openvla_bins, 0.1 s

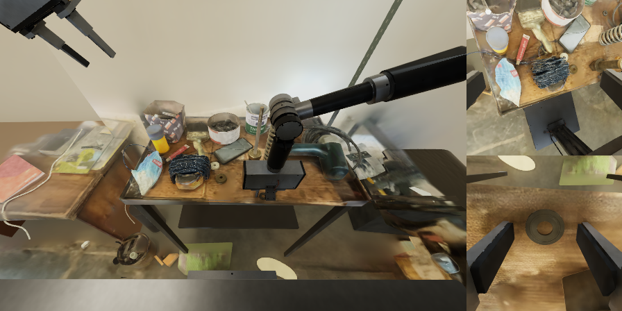R 103 129 530, 0 62 79, -100 0 0, 43. L -292 -210 333, 35 38 86, 93 -1 -37, 82. Base. Head 0 48. Camera 496, 0 -67 -74

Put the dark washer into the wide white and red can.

128 128 129 128 128 128 129 128 128 128 128 128 128 254 128 128 128 128 128
